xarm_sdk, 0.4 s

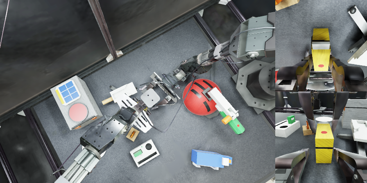R 174 -23 21, -20 97 -15, 98 20 1, 49. L 174 7 59, 9 -43 -90, 98 19 1, 29. Camera 131 52 753, 15 -8 -99, -51 -86 0
right.set_servo_cartesian([174.3, -23.1, 20.5, 177.2, -81.2, 104.2])
right.set_gripper_position(783)
left.set_servo_cartesian([173.8, 6.6, 58.7, 179.7, 26.1, 100.7])
left.set_gripper_position(465)

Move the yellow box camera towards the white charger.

right.set_servo_cartesian([176.2, -23.9, 20.2, 177.5, -81.3, 103.6])
right.set_gripper_position(795)
left.set_servo_cartesian([174.0, 3.7, 59.1, 179.8, 26.4, 100.8])
left.set_gripper_position(675)
